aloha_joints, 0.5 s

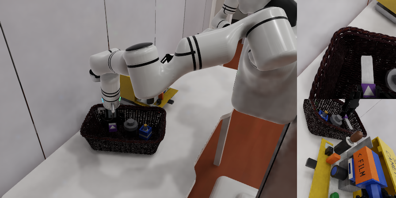R joints 61 69 -24 80 -90 -44 -51, 432 -147 144, 56 64 -53, 71 -2 71, 28. L joints -54 -75 -36 -61 89 -54 22, 438 221 81, 19 -18 -96, -75 -66 -3, 30. Camera -50 783 731, 42 -70 -58, -86 -51 0
[-0.945, -1.318, -0.624, -1.068, 1.552, -0.937, 0.387, 0.48, 1.058, 1.213, -0.419, 1.400, -1.572, -0.770, -0.887, 0.45]

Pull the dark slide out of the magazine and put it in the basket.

[-0.923, -1.433, -0.654, -0.857, 1.501, -0.921, 0.593, 0.00, 1.058, 1.213, -0.419, 1.400, -1.572, -0.770, -0.888, 0.00]
